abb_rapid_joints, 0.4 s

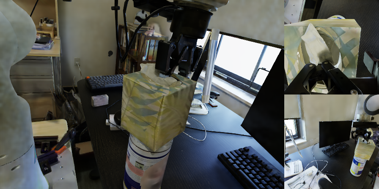R joints -16 -32 13 -151 4 113 65, 340 -21 311, -12 -5 -99, 93 33 -13, 60. Camera 91 -337 467, 44 79 -43, 89 -43 13
MoveAbsJ [-15.8,-31.8,13.2,-150.6,4.0,113.4,65.0], vmax, fine, tool0;
g_MoveTo 59.6;

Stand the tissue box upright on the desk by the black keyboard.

MoveAbsJ [-15.8,-30.4,13.4,-149.5,3.8,112.9,65.4], vmax, fine, tool0;
g_MoveTo 25.4;
